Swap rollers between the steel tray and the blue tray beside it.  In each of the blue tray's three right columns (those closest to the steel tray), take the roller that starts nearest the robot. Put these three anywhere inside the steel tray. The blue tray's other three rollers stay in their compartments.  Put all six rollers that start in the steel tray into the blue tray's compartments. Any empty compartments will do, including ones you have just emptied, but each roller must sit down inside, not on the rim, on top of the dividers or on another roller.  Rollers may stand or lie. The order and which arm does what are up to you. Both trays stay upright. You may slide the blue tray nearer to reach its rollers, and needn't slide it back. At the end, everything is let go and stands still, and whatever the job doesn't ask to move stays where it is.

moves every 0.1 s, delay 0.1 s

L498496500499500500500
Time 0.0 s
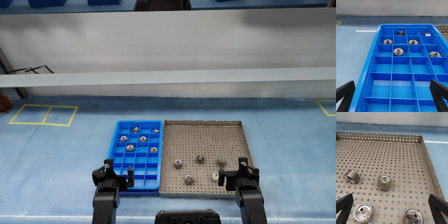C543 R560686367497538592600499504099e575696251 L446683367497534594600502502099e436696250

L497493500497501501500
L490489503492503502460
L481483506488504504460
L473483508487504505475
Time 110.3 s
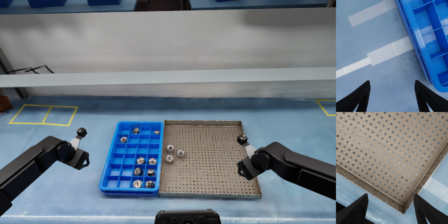C543 R568679358483594529586500551060e635614299 L410681371514594531591501458058e372616287

hold
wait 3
L498499500
hold
hold
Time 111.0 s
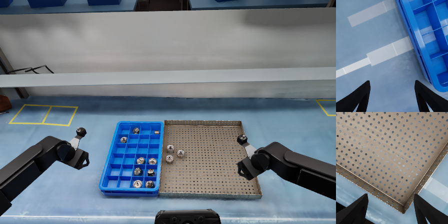C543 R568679358483594529586500551060e635614299 L410681371514594531591500459058e372616287

done
